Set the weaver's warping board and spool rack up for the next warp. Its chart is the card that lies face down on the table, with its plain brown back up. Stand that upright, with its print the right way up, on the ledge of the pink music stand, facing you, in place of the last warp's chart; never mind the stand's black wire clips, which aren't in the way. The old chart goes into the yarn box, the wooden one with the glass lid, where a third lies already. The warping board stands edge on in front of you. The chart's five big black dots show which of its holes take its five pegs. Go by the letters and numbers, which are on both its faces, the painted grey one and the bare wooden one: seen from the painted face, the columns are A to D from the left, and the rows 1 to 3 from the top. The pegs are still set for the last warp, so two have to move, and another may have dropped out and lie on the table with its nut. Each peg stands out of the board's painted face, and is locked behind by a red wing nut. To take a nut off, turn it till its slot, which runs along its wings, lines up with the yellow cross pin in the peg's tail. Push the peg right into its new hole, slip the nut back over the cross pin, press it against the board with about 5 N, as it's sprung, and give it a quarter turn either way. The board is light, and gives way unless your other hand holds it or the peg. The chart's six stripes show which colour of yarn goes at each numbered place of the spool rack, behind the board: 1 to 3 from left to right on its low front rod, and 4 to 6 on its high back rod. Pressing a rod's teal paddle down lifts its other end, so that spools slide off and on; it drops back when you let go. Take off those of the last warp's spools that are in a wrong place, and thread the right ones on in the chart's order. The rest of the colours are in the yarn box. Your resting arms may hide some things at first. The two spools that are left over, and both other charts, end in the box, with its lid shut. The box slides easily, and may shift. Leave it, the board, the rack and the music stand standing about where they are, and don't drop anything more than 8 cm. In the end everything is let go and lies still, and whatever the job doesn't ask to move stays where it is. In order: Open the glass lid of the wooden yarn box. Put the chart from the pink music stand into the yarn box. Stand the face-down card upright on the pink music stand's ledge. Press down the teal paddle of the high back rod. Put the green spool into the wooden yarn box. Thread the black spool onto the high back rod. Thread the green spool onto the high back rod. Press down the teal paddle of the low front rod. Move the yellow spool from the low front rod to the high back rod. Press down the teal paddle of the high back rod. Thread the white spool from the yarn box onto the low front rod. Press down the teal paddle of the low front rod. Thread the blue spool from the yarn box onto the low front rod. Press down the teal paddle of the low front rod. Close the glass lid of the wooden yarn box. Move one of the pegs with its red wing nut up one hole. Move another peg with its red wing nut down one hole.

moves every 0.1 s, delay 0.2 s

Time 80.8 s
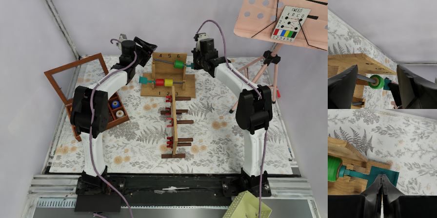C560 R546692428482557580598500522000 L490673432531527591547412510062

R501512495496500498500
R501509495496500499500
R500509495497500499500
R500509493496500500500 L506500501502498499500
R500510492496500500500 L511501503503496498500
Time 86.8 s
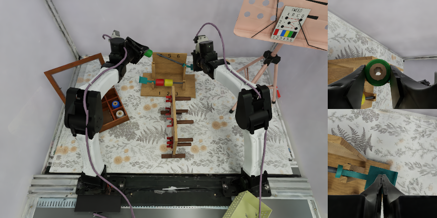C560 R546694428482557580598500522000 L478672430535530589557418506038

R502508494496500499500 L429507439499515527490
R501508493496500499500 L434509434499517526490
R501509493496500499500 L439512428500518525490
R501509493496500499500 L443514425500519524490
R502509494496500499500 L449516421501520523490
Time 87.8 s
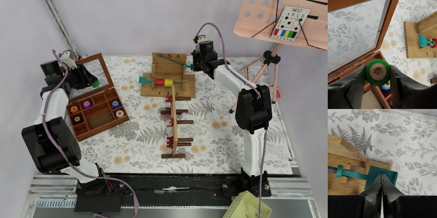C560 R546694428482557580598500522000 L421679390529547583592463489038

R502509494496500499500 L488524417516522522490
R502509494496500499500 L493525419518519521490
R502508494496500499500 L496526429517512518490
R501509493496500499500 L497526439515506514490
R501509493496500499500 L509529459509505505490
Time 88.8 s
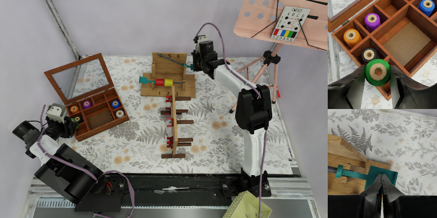C560 R546694428482557580598500522000 L403697348523541588596505473038

R501509493496500499500 L518505495502504493490
R501509493496500499500 L519506494502504493490
R502508494496500499500 L517505495501504493490
R502509494496500499500 L512502496501503495490
R502509494496500499500 L506498498501502498490
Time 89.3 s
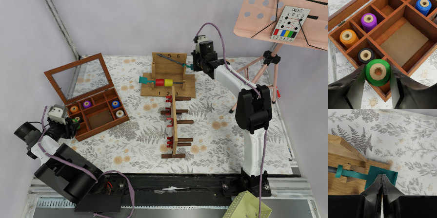C560 R546694428482557580598500522000 L405698348526540588596503471038

R501508493496500499500 L503498499
R501508493496500499500
R501509493496500499500
R502509494496500499500
R502509494496500499500
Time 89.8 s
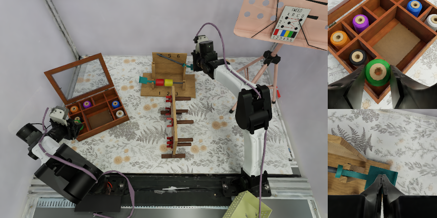C560 R546694428482557580598500522000 L408699347530538588595500468038

R502509494496500499500
R501509493496500499500
R501509493496500499500
R501508493496500499500
R502509494496500499500
R502509494496500499500
R502509494496500499500
R501508493496500499500
R501509493496500499500
R501509493496500499500 L492505502499499504490
R501508494496500499500 L485511505498500508490
R502509494496500499500 L488522503497500506490
R502508494496500499500 L493533502496500502490
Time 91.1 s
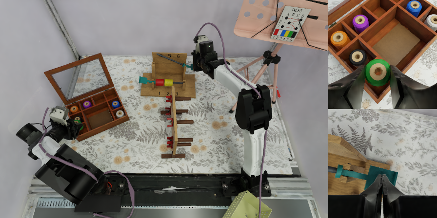C560 R546694428482557580598500522000 L408698347529538588595501468038

R502509494496500499500 L500534499496500499490
R501509493496500499500 L506534495495500497490
R501509493496500499500 L505523496496500498490
R501509493496500499500 L502514498
R502508494496500499500 L500509500
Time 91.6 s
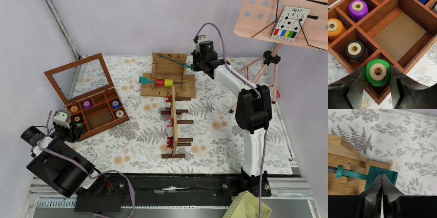C560 R546694428482557580598500522000 L407707346530542586595498468038

R502509494496500499500 L501508500
R501508494496500499500 L501509499
R501508493496500499500 L502509499
R501509493496500499500 L502508499
R502509494496500499500 L502506500
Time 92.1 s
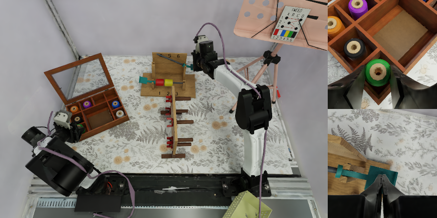C560 R546694428482557580598500522000 L407708346529542586595498469038

R502509494496500499500 L501502500
R502509494496500499500
R501508493496500499500
R501508493496500499500
R501509493496500499500 L500500500500501500514
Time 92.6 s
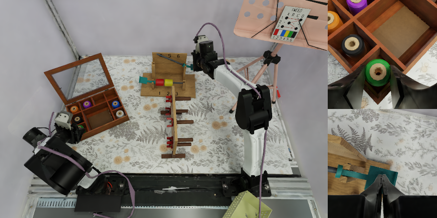C560 R546694428482557580598500522000 L407710346529543585595498469038

R502509494496500499500 L501500500500501500506
R502509494496500499500 L501500500500500500505
R502509494496500499500
R501509493496500499500
R501508493496500499500
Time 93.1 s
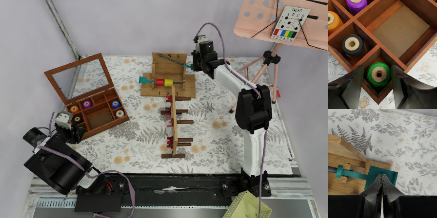C560 R546694428482557580598500522000 L407710346529543585595499468044

R501509493496500499500
R502508494496500499500 L505497498498500496500
R502509494496500499500 L509495495496500492500
R502509494496500499500 L509488494494498491500
R501509493496500499500 L506480494493497492500
R501508493496500499500 L496474495488490492500
R501509493496500499500 L486470496484485493500
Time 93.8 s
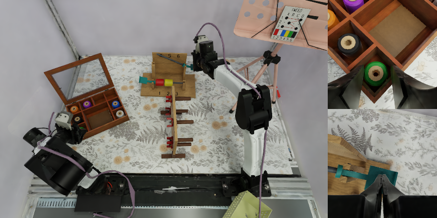C560 R546694428482557580598500522000 L409710345530545584595494469043

R502509494496500499500 L483479497476478491500
R502509494496500499500 L486490496469473488500
R502508494496500499500 L489499495465468486500
R501509493496500499500 L488500495464463487500
R501509493496500499500 L483498496466458491500
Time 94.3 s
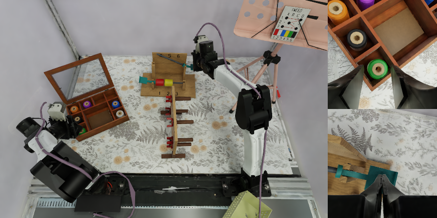C560 R546694428482557580598500522000 L406703345521560577597481488043

R501509493496500499500 L480496497468455494500
R502508494496500499500 L478494498473451499500
R502509494496500499500 L475492500477449503500
R501509494496500499500 L474490503482447508500
R501508493496500499500 L471488507486446512500
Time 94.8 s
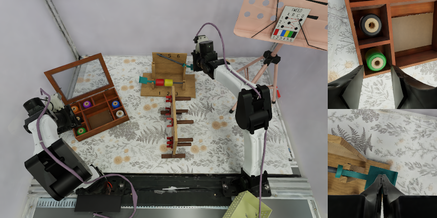C560 R546694428482557580598500522000 L404703345500585553590477536043

R501509493496500499500 L470486511492446517500
R502509494496500499500 L469484513497446520500
R502509494496500499500 L472481520504451522500
R502508494496500499500 L474478528510457523500
R501509493496500499500 L480481531512467521500
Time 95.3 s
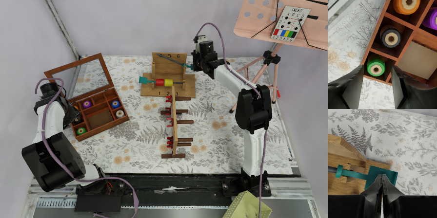C560 R546694428482557580598500522000 L400702349466589529560496580043

R501509493496500499500 L483486532513476518500
R501509493496500499500 L484497523510483514500
R502509494496500499500 L485505514507489510500
R502509494496500499500 L487511505503492507500
R502509494496500499500 L491518496499495505500
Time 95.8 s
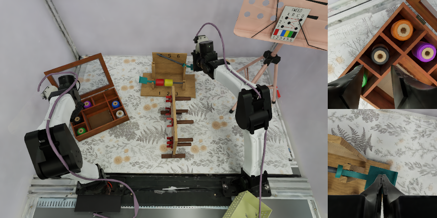C560 R546694428482557580598500522000 L398701357446581523537499593043

R501508493496500499500 L492513495498496504500
R501509493496500499500 L492506497499496505500
R501509493496500499500 L491499501501496505500
R501509494496500499500 L490497502501496505500
R502509494496500499500 L491498501501496505500
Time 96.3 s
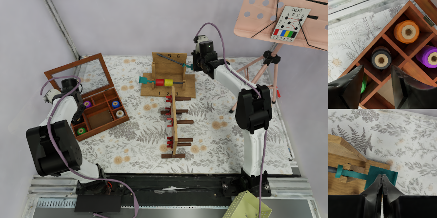C560 R546694428482557580598500522000 L398706356445581521535499594043

R502509494496500499500 L491498500500496505500
R502508494496500499500 L492498500500497504500
R501509493496500499500 L494499500500498503500
R501509493496500499500 L497499501
R501509493496500499500 L498499501
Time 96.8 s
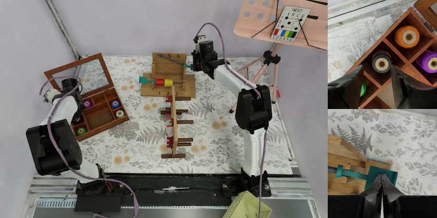C560 R546694428482557580598500522000 L396706356442579520532500595043

R501508494496500499500
R502509494496500499500
R502509494496500499500
R502509494496500499500 L500502503501500500500
R501508493496500499500 L500504507503499500500
R501509493496500499500 L501508505501500500500
R501508493496500499500 L503510502499501499500
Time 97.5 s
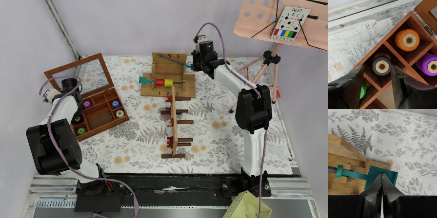C560 R546694428482557580598500522000 L396706357440578520531500595043

R502509494496500499500 L504508499
R502509494496500499500 L504506498
R502509494496500499500 L503504499
R501509493496500499500 L503503499
R501509493496500499500 L503503499
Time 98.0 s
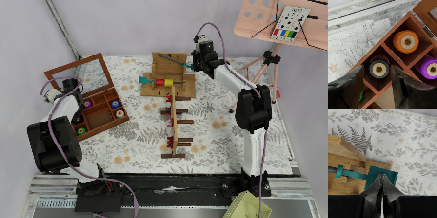C560 R546694428482557580598500522000 L395708358440578520531500595043

R501509493496500499500 L503503498
R502509494496500499500 L503503498
R502509494496500499500 L502502499
R502509494496500499500
R501508493496500499500
R501509493496500499500
R501509493496500499500 L501501501
R502509494496500499500 L501501502501500500500
R502508494496500499500 L501502501
R502509494496500499500 L501502500
R501508493496500499500 L500506499
R501509493496500499500 L500509500
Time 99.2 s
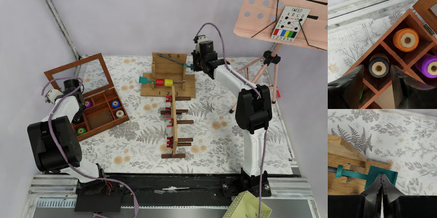C560 R546694428482557580598500522000 L396709358440578520532500595043

R501509493496500499500 L500507500
R502509494496500499500 L500505500
R502509494496500499500
R502509494496500499500
R501509493496500499500
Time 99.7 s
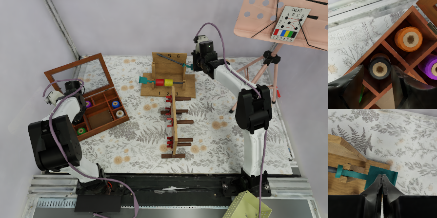C560 R546694428482557580598500522000 L396711358440578520532500595043

R501508493496500499500
R501509493496500499500
R501509493496500499500
R502509494496500499500
R502509494496500499500 L499501503
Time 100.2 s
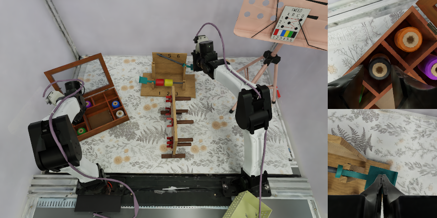C560 R546694428482557580598500522000 L396711358440578520532500595043

R502508494496500499500 L498502505501500500500
R501508493496500499500 L498503506
R501509493496500499500 L498503505502500501500
R501509493496500499500 L499504502501500500500
R502509494496500499500 L500506499499500500500
R502509494496500499500 L500505498
R502509494496500499500 L500504499
